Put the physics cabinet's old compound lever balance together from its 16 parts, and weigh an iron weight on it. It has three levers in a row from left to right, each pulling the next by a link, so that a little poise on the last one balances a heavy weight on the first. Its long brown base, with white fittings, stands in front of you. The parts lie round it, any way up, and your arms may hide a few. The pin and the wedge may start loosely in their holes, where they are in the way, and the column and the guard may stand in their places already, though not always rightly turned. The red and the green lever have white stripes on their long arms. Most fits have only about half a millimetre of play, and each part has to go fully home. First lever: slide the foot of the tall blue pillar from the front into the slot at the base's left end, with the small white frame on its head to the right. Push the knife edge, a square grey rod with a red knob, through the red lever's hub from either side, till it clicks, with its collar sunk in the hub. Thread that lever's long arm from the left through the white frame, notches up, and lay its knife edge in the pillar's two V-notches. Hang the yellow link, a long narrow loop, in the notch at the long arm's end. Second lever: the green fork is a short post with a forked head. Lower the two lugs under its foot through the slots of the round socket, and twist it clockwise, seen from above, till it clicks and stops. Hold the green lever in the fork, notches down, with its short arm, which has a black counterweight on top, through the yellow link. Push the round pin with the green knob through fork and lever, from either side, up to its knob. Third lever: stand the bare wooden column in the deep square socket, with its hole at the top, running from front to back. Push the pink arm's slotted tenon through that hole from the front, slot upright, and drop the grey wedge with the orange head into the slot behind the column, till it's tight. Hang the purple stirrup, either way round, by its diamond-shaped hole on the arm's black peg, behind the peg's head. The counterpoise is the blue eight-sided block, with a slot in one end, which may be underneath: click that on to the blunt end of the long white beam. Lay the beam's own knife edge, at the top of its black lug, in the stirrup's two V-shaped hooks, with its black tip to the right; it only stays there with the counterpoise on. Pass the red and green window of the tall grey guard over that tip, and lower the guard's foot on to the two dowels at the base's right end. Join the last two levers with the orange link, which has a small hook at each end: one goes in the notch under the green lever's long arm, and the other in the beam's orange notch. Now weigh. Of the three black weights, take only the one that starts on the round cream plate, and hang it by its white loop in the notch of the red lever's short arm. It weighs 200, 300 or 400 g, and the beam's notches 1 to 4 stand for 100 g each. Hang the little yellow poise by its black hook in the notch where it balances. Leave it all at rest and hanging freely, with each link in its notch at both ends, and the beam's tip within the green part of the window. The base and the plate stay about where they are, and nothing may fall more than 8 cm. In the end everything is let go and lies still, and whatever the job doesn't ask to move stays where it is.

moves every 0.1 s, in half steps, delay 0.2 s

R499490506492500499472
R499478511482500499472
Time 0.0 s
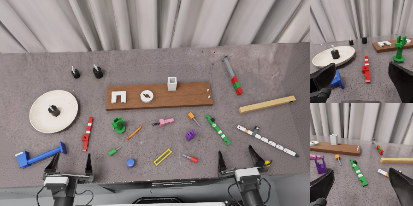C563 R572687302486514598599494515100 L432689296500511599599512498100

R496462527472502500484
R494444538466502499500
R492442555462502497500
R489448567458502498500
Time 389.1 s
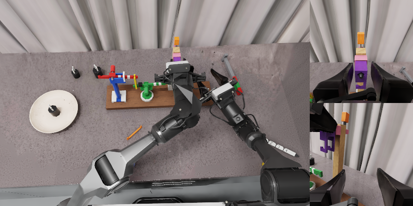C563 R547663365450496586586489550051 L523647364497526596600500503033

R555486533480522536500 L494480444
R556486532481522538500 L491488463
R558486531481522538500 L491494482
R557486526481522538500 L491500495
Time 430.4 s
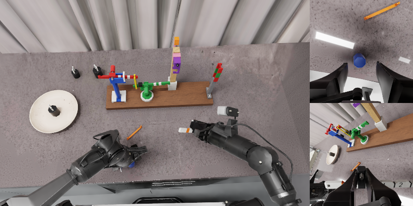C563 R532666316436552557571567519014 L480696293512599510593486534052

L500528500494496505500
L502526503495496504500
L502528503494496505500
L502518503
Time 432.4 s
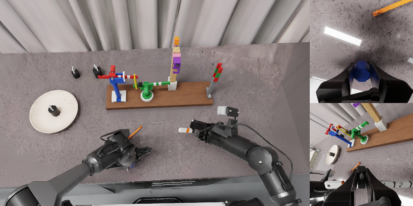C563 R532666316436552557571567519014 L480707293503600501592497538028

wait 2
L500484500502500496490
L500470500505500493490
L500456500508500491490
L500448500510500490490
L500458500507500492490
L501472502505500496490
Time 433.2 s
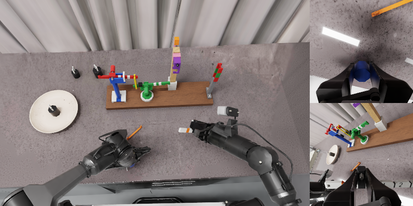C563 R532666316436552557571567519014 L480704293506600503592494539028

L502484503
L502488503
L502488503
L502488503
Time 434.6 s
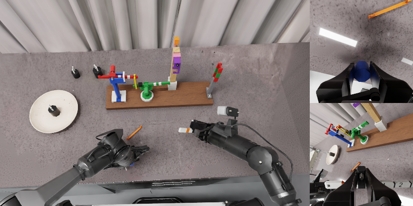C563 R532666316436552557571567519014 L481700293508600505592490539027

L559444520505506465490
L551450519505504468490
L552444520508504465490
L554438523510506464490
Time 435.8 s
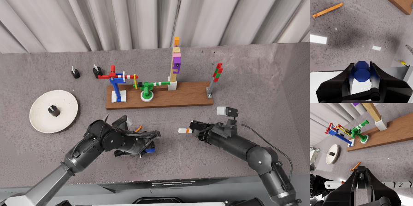C563 R532666316436552557572567519014 L499675299549587511582450527027

L544398529520502458490
L540400527522502460490
L543410525520500464490
L543422522518498468490
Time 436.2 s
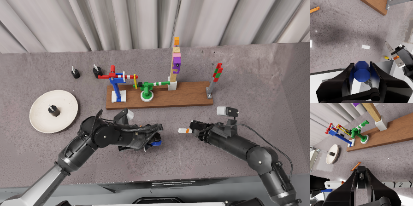C563 R532666316436552557572567519014 L504664302562577515574436521027

L543430519516498472490
L541442516511498476490
L540454515509498480490
L540464515506496482490
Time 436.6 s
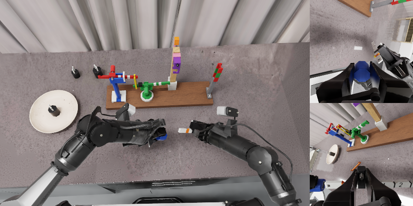C563 R532666316436552557571567519014 L508655303569570519568428515027

L540470515505496483490
L538472516505494483490
L536472517506494485490
L535472518506494485490
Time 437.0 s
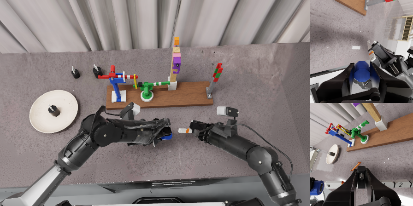C563 R532666316436552557571567519014 L512654303571568519567427514027

L531470519506494485490
L525470519507494487490
L521470517507496487490
L518470516507496487490
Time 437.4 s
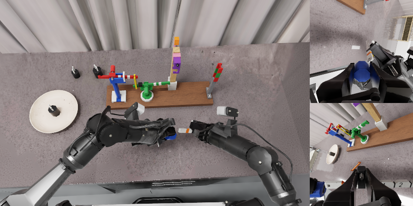C563 R532666316436552557571567519014 L515654303571568519566427515027

L515470516506496485490
L515472516506496485490
L514472514507496487490
L513474513507496487490
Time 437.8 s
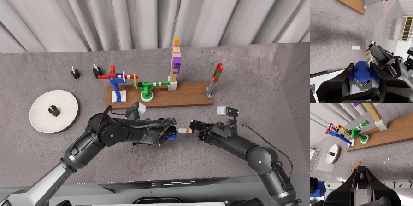C563 R532666316436552557571567519014 L515654303571568519566427515027

L510480510505496491490
L507488505502498493490
L501494502
hold
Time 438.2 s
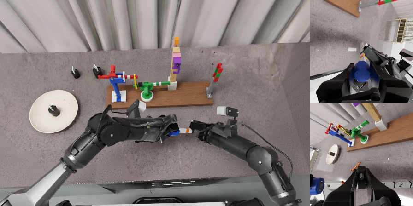C563 R532666316436552557571567519014 L517651305574564522562423514027

hold
hold
hold
L482488496501500502490
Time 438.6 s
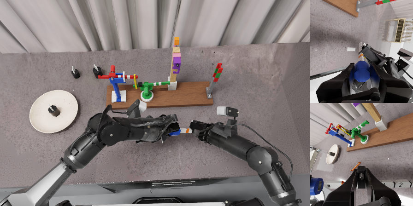C563 R532666316436552557571567519014 L517650305575563522562422514027

R502502499 L468476492504502502490
L471476490
L477480487511512504490
L483486488518518506490
L487492490527526509490
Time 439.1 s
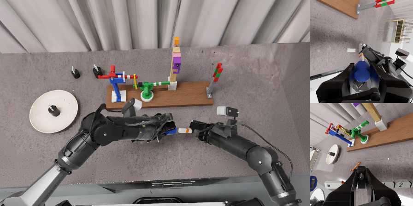C563 R532666316436552557571567519014 L514648305574563523562422512027

L491492492531530511490
L494494492534532511490
L497496492536532513490
L498500494536532513490
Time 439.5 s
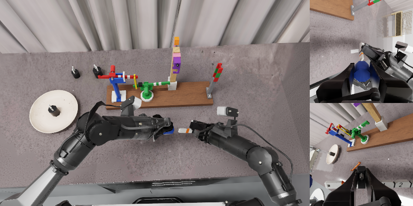C563 R532666316436552557572567520014 L512646304575562523565425492027

L499500493536532513490
L501502494534532511490
L501502494534532511490
L506506495530528509490
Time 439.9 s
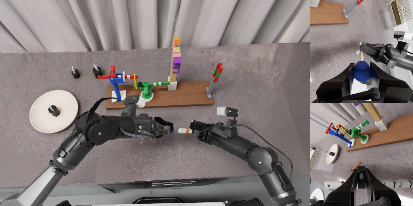C563 R532666316436552557572567520014 L512646304575562522566433466027

L510510497525526509490
L517514499515516506490
L521518501508510504490
L522518503
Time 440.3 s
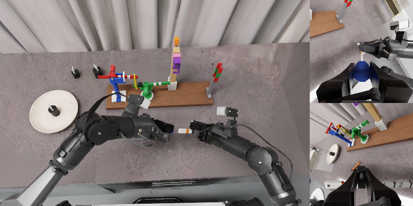C563 R532666316436552557572567519014 L512646303575562522562443446027

L520520502
L520522502
L518524501
L514522502
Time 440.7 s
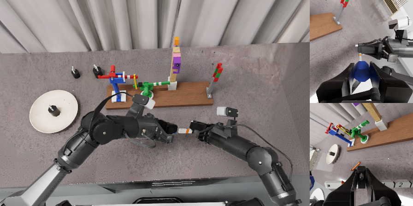C563 R532666316436552557572567519014 L515647303576561521561445443027

L510520500
L504516499
L503514498
L503514498
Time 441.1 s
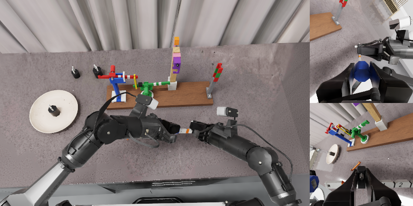C563 R532666316436552557572567519014 L517648304576561521560445443027

L503514498
L502512499
L502508499
hold
hold
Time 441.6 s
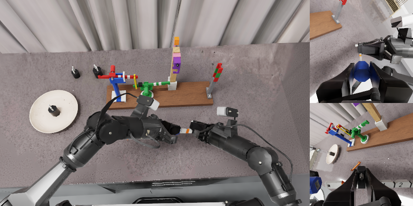C563 R532666316436552557572567519014 L517650304575562520561445443027

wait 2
L504506502501502502490
L507510502502504503490
L507510502502504503490
L504506502
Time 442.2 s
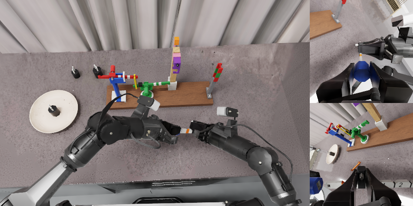C563 R532666316436552557572567519014 L517651304575563520561445442027

hold
hold
hold
L504500502
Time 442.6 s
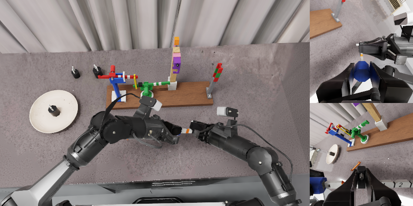C563 R532666316436552557572567519014 L518652304575564519561446442027

L508504504504502502490
L511508504
L514508504
L510504503
L504500502
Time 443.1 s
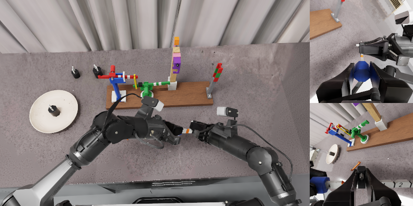C563 R532666316436552557572567519014 L519653304574564520561447441027

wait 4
L504500502
L508504501
L512508503
L514508504502502499490
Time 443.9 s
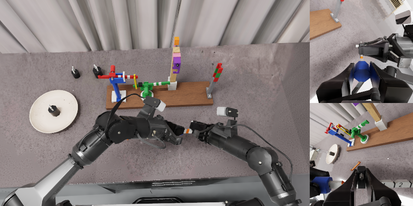C563 R532666316436552557572567519014 L521654304574564520561448440027

R497494500501498502490 L512510503500502500490
R493492498501498504490 L510512503
R492488496 L508514501497500502490
R491486495501498507490 L507518499
